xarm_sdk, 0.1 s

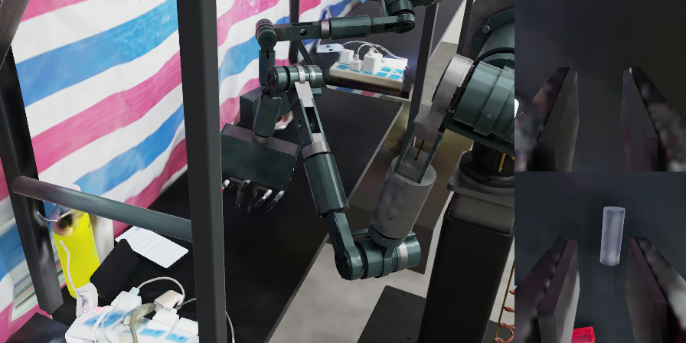R 566 -102 26, 0 -1 -100, -25 -97 1, 18. L 429 261 107, 20 5 -98, -94 -26 -21, 17. Camera -53 1131 816, 39 -75 -54, -88 -47 1
right.set_servo_cartesian([565.6, -102.4, 26.2, 179.5, 0.0, -14.6])
right.set_gripper_position(196)
left.set_servo_cartesian([429.4, 261.2, 106.9, -168.0, -0.3, -74.8])
left.set_gripper_position(179)

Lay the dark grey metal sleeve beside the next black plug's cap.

right.set_servo_cartesian([568.8, -107.0, 27.5, 180.0, 0.1, -17.6])
right.set_gripper_position(209)
left.set_gripper_position(180)
